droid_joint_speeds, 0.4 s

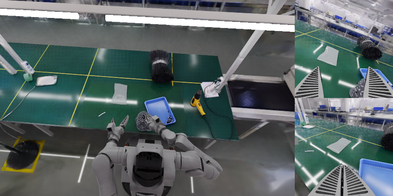R joints -79 -47 -27 -157 58 -51 -35, 405 43 200, 69 55 -47, 62 -78 -1, 2. L joints 141 -17 -8 -168 -17 31 -11, 359 253 230, 93 -1 -36, 11 -94 33, 119. Camera -175 7 1374, 55 3 -84, 8 -100 1

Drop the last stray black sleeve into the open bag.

[0.00, 0.02, -0.01, 0.00, -0.01, -0.01, -0.01, 1.00, 0.00, 0.00, 0.00, 0.00, 0.00, 0.00, 0.00, 0.01]
